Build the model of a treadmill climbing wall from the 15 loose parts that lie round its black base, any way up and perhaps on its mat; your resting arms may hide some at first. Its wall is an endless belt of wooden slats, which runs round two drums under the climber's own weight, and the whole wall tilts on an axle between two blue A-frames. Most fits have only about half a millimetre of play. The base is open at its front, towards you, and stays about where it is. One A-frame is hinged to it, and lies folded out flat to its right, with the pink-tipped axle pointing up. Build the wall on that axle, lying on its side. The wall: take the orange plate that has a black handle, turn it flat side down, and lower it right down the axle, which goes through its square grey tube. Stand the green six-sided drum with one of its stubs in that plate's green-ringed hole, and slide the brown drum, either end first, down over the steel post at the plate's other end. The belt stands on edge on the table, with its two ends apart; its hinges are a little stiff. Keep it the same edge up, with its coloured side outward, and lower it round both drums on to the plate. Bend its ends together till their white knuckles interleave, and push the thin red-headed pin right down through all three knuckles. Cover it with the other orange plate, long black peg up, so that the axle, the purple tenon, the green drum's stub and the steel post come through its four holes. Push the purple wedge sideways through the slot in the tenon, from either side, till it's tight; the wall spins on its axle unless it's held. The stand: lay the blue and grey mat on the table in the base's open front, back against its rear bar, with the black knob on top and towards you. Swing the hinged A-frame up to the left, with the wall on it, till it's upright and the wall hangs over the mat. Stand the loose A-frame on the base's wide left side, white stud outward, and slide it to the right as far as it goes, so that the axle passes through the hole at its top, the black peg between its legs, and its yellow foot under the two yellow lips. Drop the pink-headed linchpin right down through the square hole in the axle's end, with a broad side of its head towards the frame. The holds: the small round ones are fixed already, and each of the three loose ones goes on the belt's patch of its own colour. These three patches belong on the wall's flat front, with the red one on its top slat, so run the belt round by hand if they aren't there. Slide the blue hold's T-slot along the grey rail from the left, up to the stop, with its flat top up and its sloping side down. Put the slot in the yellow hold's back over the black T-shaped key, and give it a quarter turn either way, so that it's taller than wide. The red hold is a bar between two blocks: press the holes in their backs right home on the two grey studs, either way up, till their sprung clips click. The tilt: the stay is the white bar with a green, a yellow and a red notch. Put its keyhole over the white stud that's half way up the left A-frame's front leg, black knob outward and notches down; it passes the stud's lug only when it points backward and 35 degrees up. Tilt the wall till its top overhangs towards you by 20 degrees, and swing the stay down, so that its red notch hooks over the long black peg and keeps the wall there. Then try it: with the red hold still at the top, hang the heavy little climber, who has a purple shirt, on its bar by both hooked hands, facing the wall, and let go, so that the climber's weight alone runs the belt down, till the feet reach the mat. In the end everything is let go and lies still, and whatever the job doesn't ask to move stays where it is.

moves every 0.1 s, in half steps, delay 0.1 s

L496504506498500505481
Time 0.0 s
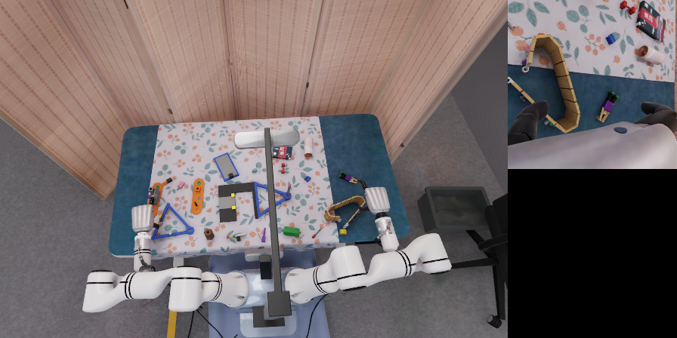C563 R609793368460579546494448585102e628722291 L396794353544574552482451585102e388725273

L493506511494500508481
L493504511494500508473
L495502510496502506480
L493504511494502506473
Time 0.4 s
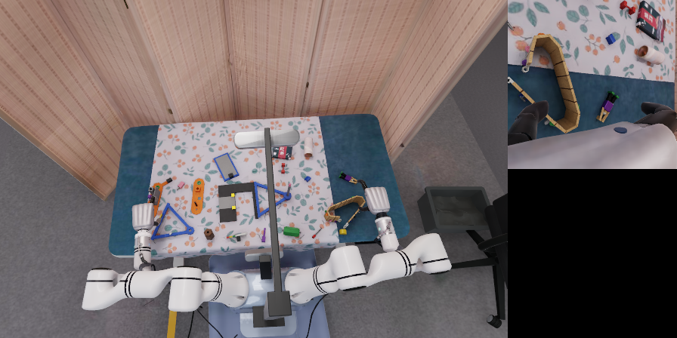C563 R609793368460579546494448585102e628722291 L395795354540577549485453587067e388724274

L491506512493500511480
L487510522489500517490
L481514530485502522500
L477516538480502528500
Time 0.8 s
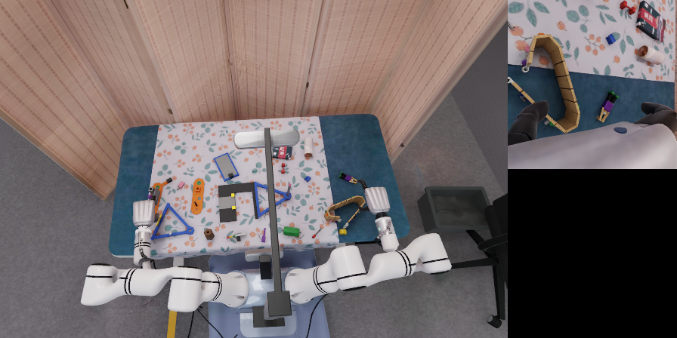C563 R609793368460579546494448585102e628722291 L393797358532585543490458590038e388721278

L478520540478502529500
L479518542478502529500
L476518540478502529500
L476520540480502528500
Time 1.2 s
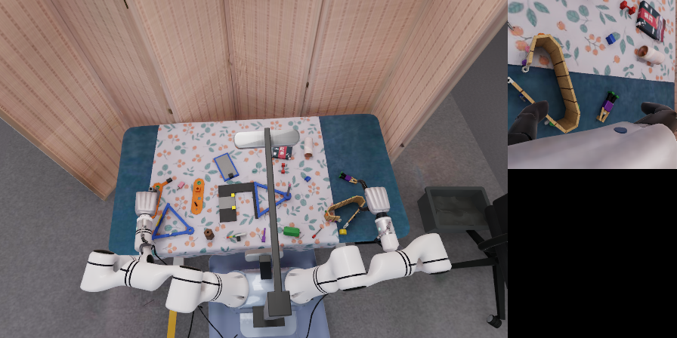C563 R609793368460579546494448585102e628722291 L388801365511595528500472596037e389717286

L476520540480502528500
L489512523488502515500
L492512520488502513500
L484516521485500518500
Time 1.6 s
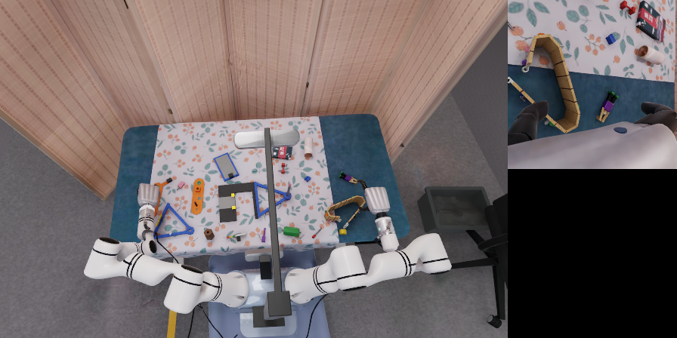C563 R609793368460579546494448585102e628722291 L384805372495598517505483598037e392715294

L489512527487500517500
L495510515493500509500
L495508510494502506500
L493510509493502509500
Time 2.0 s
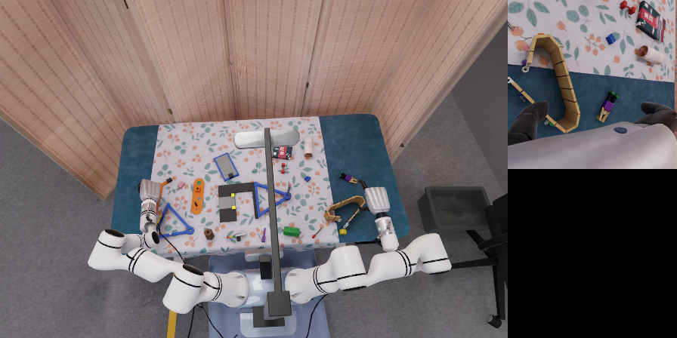C563 R609793368460579546494448585102e628722291 L381807376485598509507492599037e394715299

L494508513493500509500
L496510512493500509500
L496508512494500508500
L495508510494500508500
